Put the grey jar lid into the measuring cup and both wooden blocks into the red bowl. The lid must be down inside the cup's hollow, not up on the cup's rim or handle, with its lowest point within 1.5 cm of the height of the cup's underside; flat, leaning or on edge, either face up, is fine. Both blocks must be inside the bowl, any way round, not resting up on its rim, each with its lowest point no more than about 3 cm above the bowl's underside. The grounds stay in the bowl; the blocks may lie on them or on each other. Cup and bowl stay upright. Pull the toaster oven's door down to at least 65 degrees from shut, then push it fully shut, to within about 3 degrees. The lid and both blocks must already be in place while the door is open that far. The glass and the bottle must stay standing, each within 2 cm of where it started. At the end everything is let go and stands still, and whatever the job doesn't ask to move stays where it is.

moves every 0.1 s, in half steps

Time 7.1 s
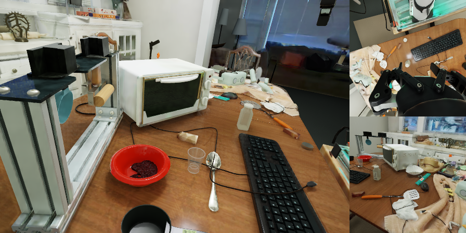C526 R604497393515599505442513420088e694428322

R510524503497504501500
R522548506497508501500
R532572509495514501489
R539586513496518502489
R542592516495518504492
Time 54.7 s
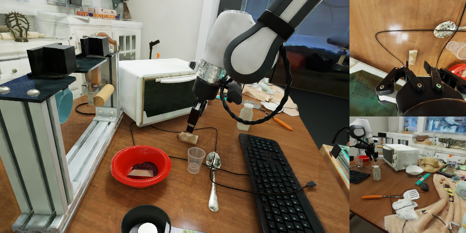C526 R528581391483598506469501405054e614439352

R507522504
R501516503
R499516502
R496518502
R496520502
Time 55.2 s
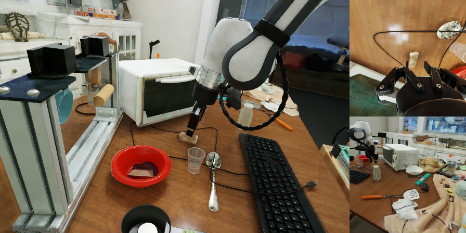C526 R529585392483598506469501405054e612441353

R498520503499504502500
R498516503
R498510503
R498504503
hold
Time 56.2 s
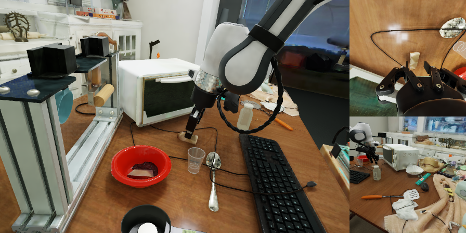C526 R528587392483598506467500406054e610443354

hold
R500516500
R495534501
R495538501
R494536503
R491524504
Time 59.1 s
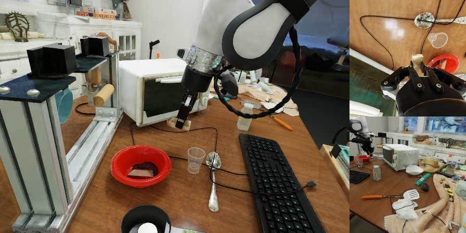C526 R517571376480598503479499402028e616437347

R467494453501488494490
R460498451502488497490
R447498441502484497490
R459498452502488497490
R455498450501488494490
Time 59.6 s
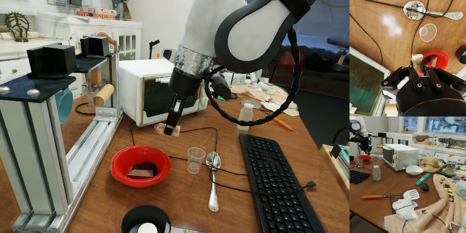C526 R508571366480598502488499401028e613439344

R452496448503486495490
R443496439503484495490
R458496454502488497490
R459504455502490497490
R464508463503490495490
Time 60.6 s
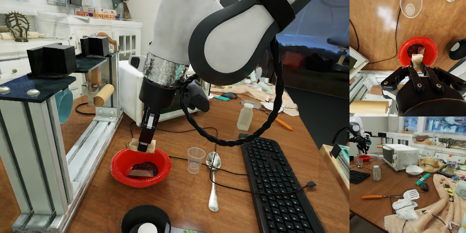C526 R494574350480598499502499400028e605447341

R498516499505496496490
R499514502
R499514502
R499512502
R499510502
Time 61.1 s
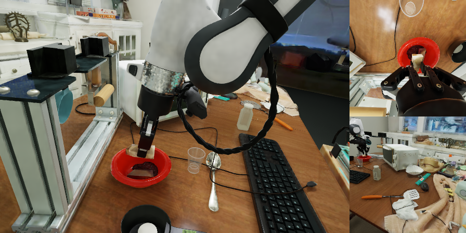C526 R494578350482598499502499400028e603449341

R497504501
hold
R497494501
R497492501
R497492501
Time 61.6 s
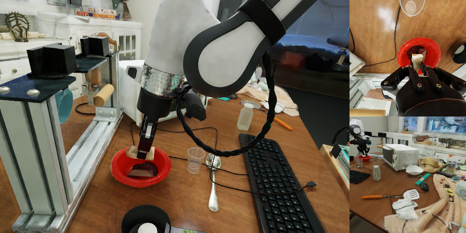C526 R494579350482598499503500400028e602450341

R500494500
R500494500
R503496499
R503496499
R502496501
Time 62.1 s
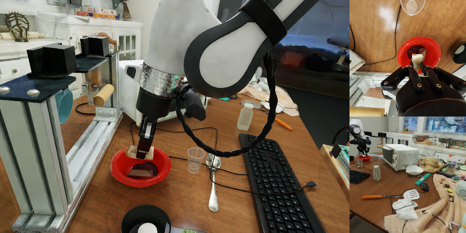C526 R493578350482598500504501400028e602450341

R503496502
R503496502
R503496502
R503496502
R503496502
R503498502
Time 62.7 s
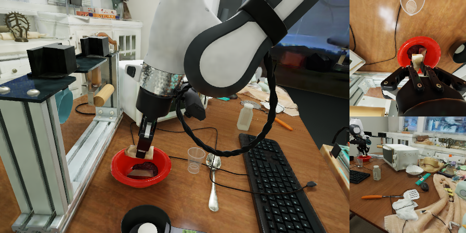C526 R493578350482598500503501400027e602450341

R503500502
R504500500
R504500500
R505500499
R505524499
R506548497
R504556498
R497558498
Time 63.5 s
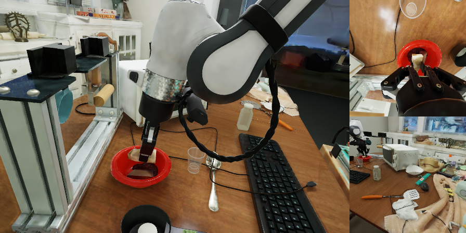C526 R495582350483598501503501400027e602451341

R491546499
R488530497
R485518498498500503514
R485512498498500503509
R486512496497500501509
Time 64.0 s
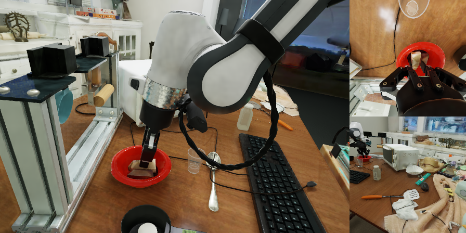C526 R495585350482598501503502400035e600453341

R488512497
R488512497
R488510497
R489508498
R493504500
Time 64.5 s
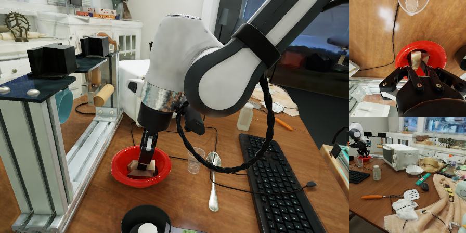C526 R494587350482598500503501400036e599454341

hold
hold
R502496497
R505472496
R505448496
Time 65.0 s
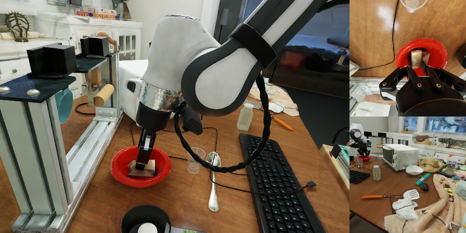C526 R493586350481598500503500400036e599454341

R511406504502498501500
R521370508
R542376527517490503500
R563396547531486507500
R584428562543482509500
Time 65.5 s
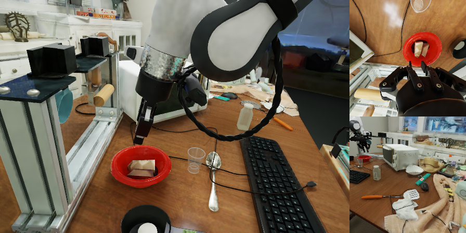C526 R492568354477597507508509401036e606446340

R592448564547482514500
R593456562546482516500
R593456559545482518500
R589452557543482518500
R589450555541480517500
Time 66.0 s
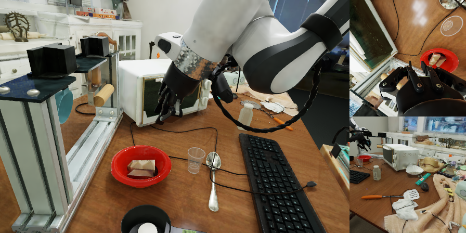C526 R502562368466588532517539410036e614438333

R586452551539482516500
R582458546537484515500
R562470529525488513500
R554472534529490510500
R551470547536490510500
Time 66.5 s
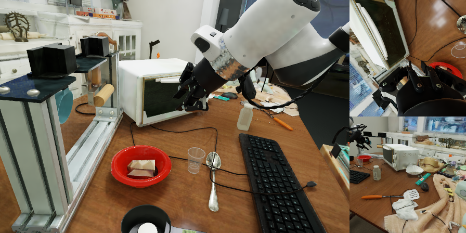C526 R515554379454575548522562425036e620439314

R539474540533492508500
R541468545539492509500
R544462552545490510500
R536464545536494510500
R541456552542494511500
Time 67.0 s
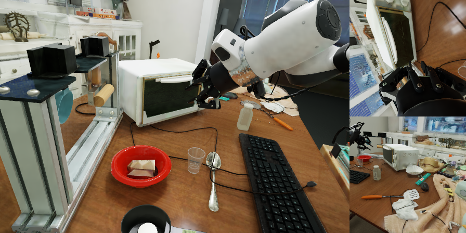C526 R522551388449562560524577441036e617461288

R544448556546490513500
R536452542535492511500
R533450550542490511500e507670437
R525448552547488511500e509624461
R509460559541488510500
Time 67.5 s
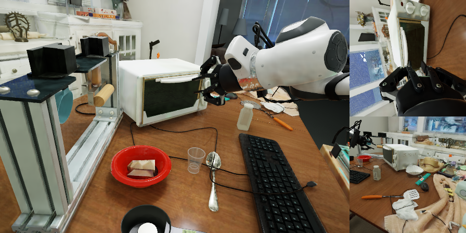C526 R527546398444545570521589459036e615488276

R502480559529490506500
R493490554518494501500
R486492547507494500500
R481488533502494501500
R474490520497496501500
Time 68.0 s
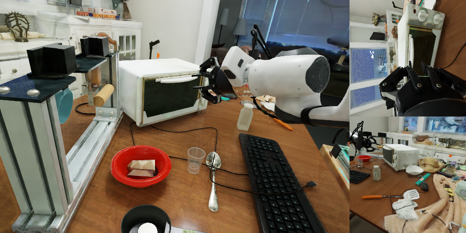C526 R527546410443532576521595476036e609496280

R476490505495496501500
R481488493494496503500
R486486489492496505500
R489486487494496503500
R492486486494496503500
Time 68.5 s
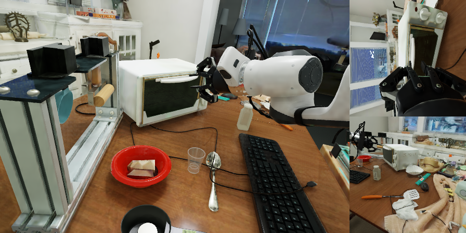C526 R526546411443531576521595477036e607495282

R492486486494496503500
R493488489492498502500
R496492491492498502500
R499494495494500503500
R500496496
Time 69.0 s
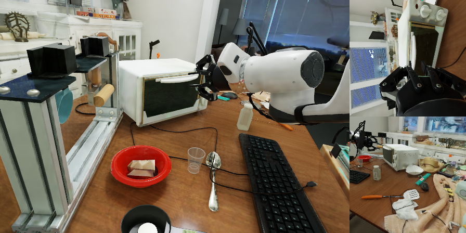C526 R525545410442533575520594474036e607491283

R500498496
hold
hold
hold
hold
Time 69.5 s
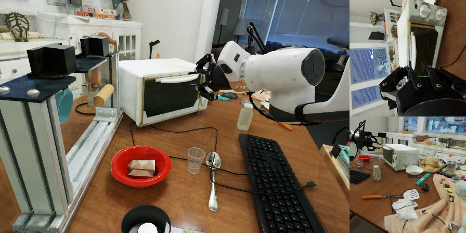C526 R525545410442533575520594473036e607489283

hold
hold
hold
hold
hold
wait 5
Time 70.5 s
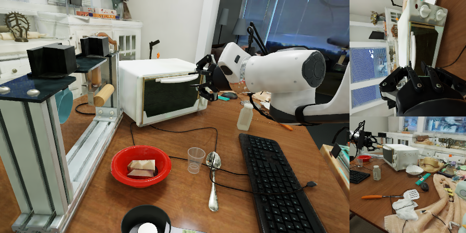C526 R525545410442533575520594474036e608490283

hold
hold
hold
R496500502501506498500
R495502504503512495500
R491504511507526492500
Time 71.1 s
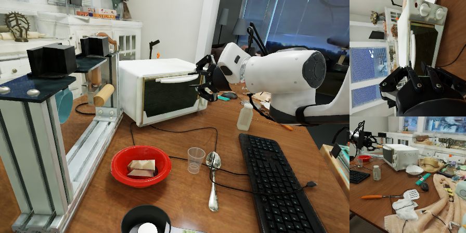C526 R524545409443533575520594474036e608490282

R489506519509536489500
R487502518508534491500
R486500520511534490500
R491500527511536490500
R493498528511534490500
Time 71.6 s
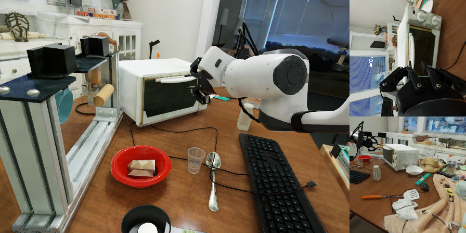C526 R522547410459532585521594474036e612491278

R492498525510532492500
R495496525510530492500
R498494522509524493500
R500494519508518495500
R503492518505514496500
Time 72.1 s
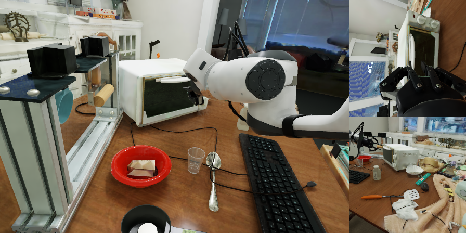C526 R520548411469531590521594475036e612493278

R508492518504512498500
R508492518504510498500
R509492517503510499500
R505494515503508499500
R503496511501506498500
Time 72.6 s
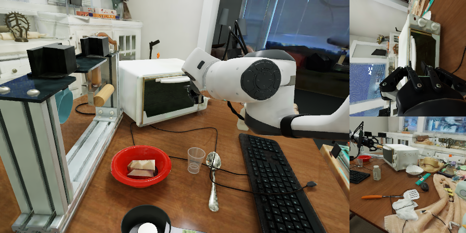C526 R521547412472529591521595476036e612494278

R502500508
R501500505
hold
hold
hold
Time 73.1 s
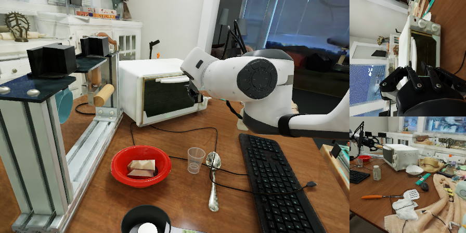C526 R521546414474529592521595476036e611494278

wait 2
R494508518
R489514538
R486516543
R485518537
R485518521
R489516507
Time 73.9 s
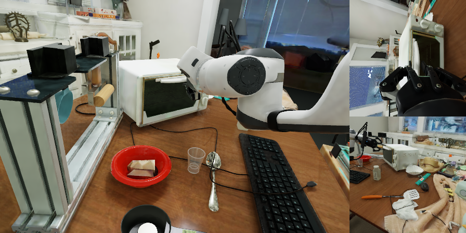C526 R520547420476529592520595475036e607495282

R490514497498496499464
R492514493498494499464
R494514494498496499467
R498512496498496499477
R496502500500496500486
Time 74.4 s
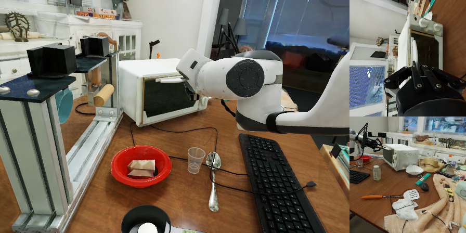C526 R519549420475530592521595475013e607497282

R496502500500496500487
R496502500500496500487
R496502500
R496502500
R496502500
R496502500
R504504489506496506490
R512506479512496512490
R523512465522496518490
R533516452530496525490
R540522445535496528490
R544528442537496529490
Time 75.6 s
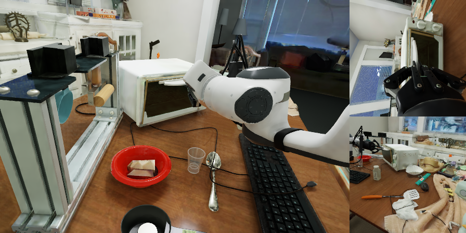C526 R523550415473516595511598486013e614510276

R540530445536496526490
R537532450532496524490
R528528461524498519490
R523524469517498515490
R514516480509500508490
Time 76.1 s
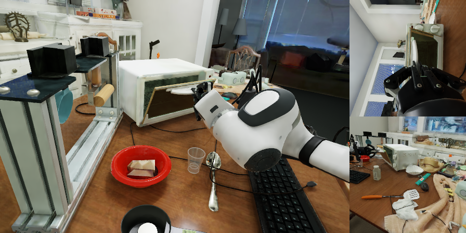C526 R528554408470495595498600505013e625524271

R508510486504500505490
R506488494499500502527
R507466500498500499527
R507466500498500499540e493454491
R509468501497502501540e493454491
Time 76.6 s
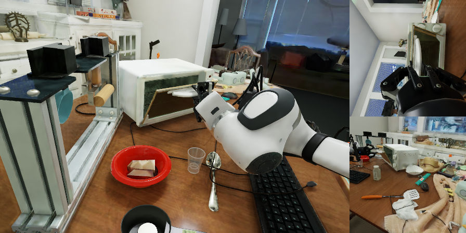C526 R528552408469493595499600507036e626523271

R512478500494504503537
R513486501494504503527
R514488504494504503518
R516488505495504504509
R513490505496504502500
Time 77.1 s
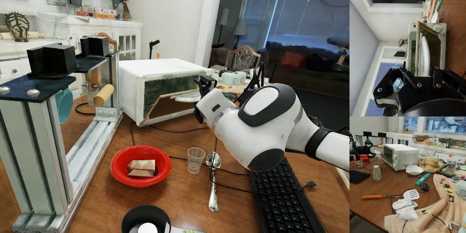C526 R528552408469494595498600505068e625520270

R511488504
R510488503
R508488502
R504490500
R503490499
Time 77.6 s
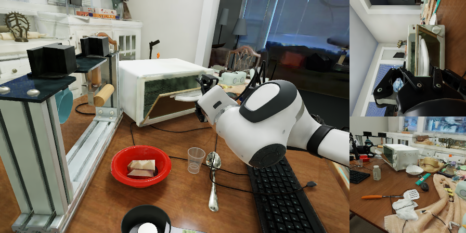C526 R530551408471496596498600503068e624517270

R501492498
R495488509492500490500
R489486519481500482500
R486492527470500475500
R487500530463502471500
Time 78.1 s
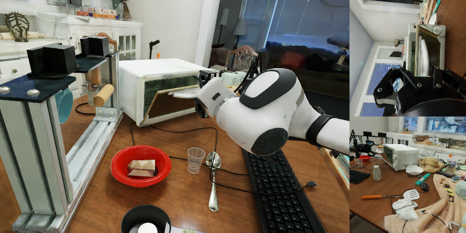C526 R528549411470504595504600497068e620511272

R489512526458504468500e428332551
R490524522457502467500e434318565
R488534509456502469500
R480540498458500473500
R477544484462498478492e471364569
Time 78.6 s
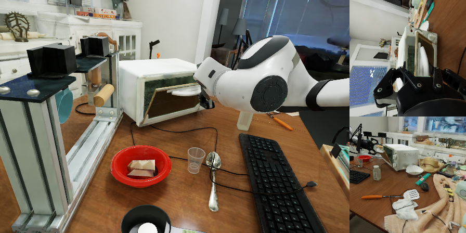C526 R531550417476528593521595477066e611486280

R477546472467496481492
R484556460476494486491
R491562453481494489500
R500574444489494491493
R507582441492496493495
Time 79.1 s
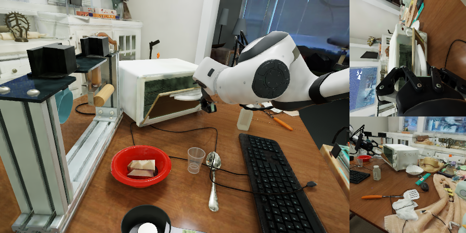C526 R532557413478540589527590466053e610475285

R511588439496496495500
R510586443
R504566458
R500558468
R495552476
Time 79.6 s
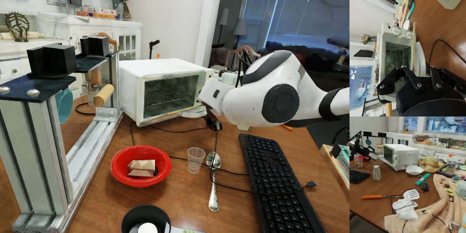C526 R536569405478544587530588463052e612478282

R494550478505498503500
R492544482505498503500
R490540485505498503500
R489538487504500505500
R488536488
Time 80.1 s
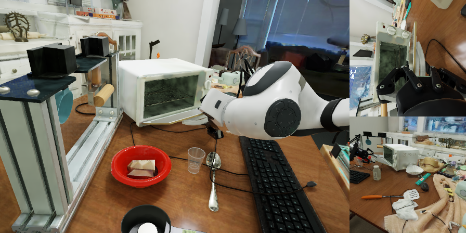C526 R538574403478544587530588463052e612481280

R486536489
R486534489
R483534490505498503500
R483534490505498503500
R482530492505498503500
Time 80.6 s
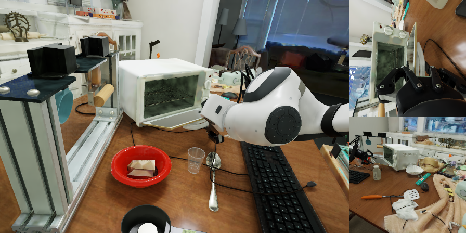C526 R539577402478544587530588463052e612483280

R481526493504498505500
R480522495504498505500
R480520495
R480520495
R480520495
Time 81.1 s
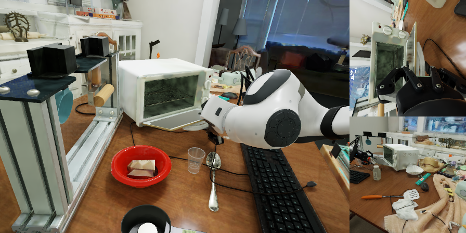C526 R539578402478544587530588463052e612484279

R480518495
R483512497
R488504500
R495498501
R499496502
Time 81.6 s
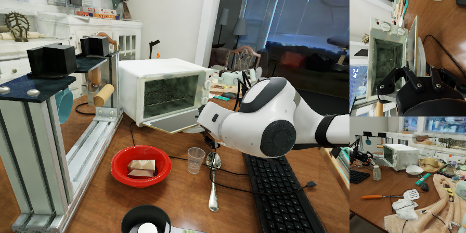C526 R536581401476541588529589466052e612489278

R502494501
R502494501
R502494501
R502494501
R502494501
R502494501
R502496501
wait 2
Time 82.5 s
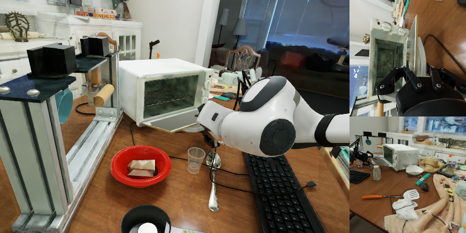C526 R536580401476541588529590466052e612489278

R504500498
R504500498
R493490496
R483478493
R478456498
R475438506501500498500
R474422517504500498500
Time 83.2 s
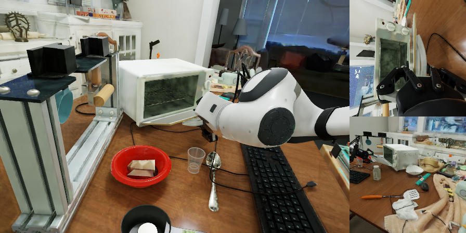C526 R533573402476541588526590465052e612485279

R472414523505500499500
R469416533507498500504
R465420540505498499500
R456426551506498497507
R448432557506498497500
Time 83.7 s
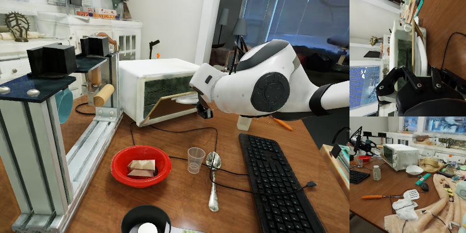C526 R528556409476537590523592469058e611478283

R439440564505498499510
R435450566505496499506
R447470546505496496505
R449484539505494496506
R446490536505494496506
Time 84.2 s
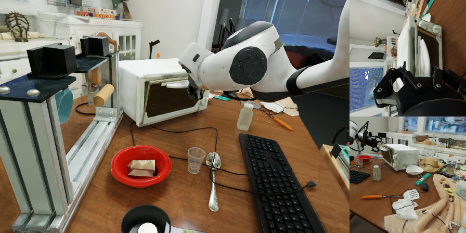C526 R520546421476534591520593471070e605477290

R447496531505494496508
R447502531506494497500
R451508524505494496500
R455514517505492496500
R462518510504492493500
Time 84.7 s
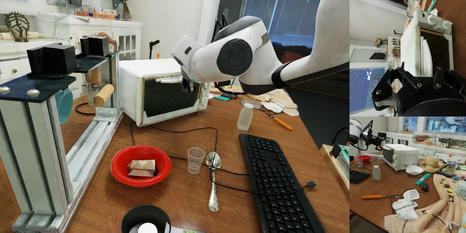C526 R516544428476533592518594471076e601477296

R465522505504492493500
R468520500504492493500
R469520498504492493500
R470518496504492493500
R470518496504492493500
R473516486504492493500
R476512479503492495500
